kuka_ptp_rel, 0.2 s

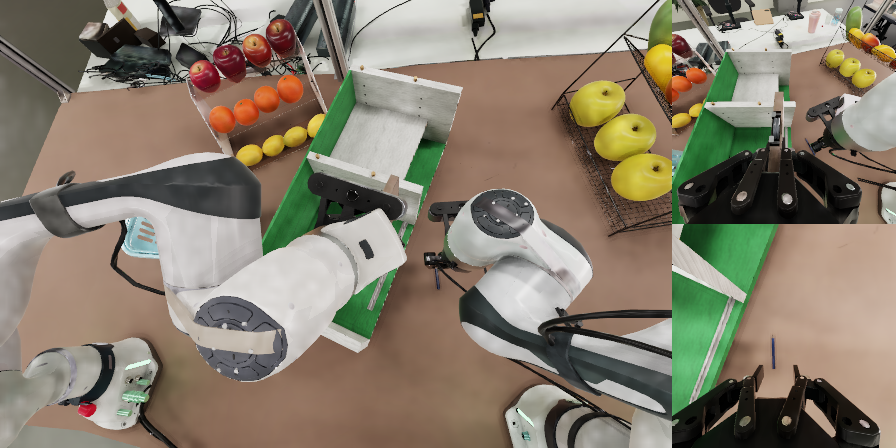R joints -107 16 137 -161 -21 149 43, 307 -323 108, 1 -1 -100, 10 -100 1, 51. L joints -62 21 -13 -91 41 129 -74, 325 -157 340, 53 -21 -82, -34 -94 2, 16. Camera 156 -193 845, 31 19 -93, 9 -98 -17

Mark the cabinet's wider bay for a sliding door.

R: PTP_REL {A1 0.97, A2 0.07, A3 -1.08, A4 0.06, A5 -0.66, A6 -0.01, A7 0.49}
R: GRIP(50.0)
L: PTP_REL {A1 2.73, A2 -6.63, A3 -0.78, A4 -4.52, A5 -3.74, A6 1.75, A7 6.89}
L: GRIP(0.3)
